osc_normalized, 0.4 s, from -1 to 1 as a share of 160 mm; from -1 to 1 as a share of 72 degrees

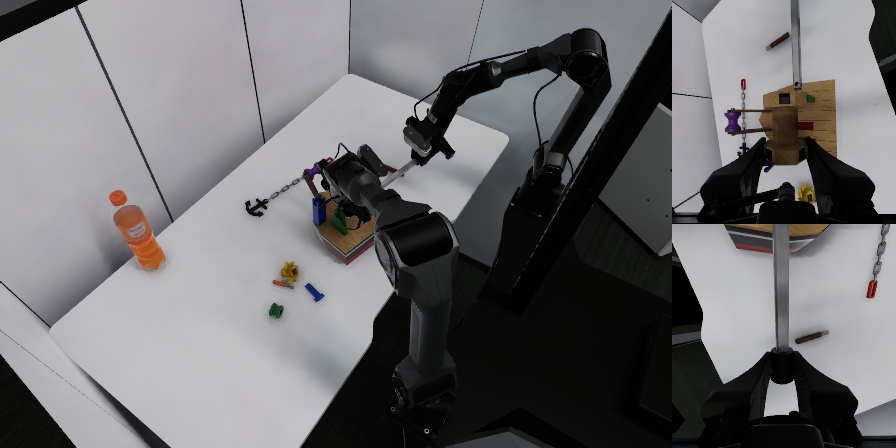R 283 -219 115, 19 8 -98, 96 -22 17, 25. L 345 38 159, 28 -41 -87, -89 22 -39, 50. Camera -38 620 937, 36 -51 -78, -82 -57 0

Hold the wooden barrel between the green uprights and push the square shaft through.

[0.000, 0.000, 0.000, 0.000, 0.000, 0.000, 0.79, 0.005, 0.001, -0.050, -0.001, -0.003, 0.000, 0.26]
